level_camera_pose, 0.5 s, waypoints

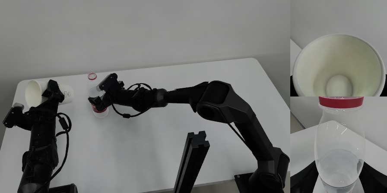R -182 703 604, -79 40 46, 50 0 87, 62. L -288 533 459, -22 4 98, 63 -76 17, 75. Camera 834, 0 77 64, 100 0 0
R454676401421540546550500587062 L428633365478504598563424517075

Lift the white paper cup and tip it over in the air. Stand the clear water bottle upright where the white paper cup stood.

R454678401421539547551500586056 L428633364478504597560422517074
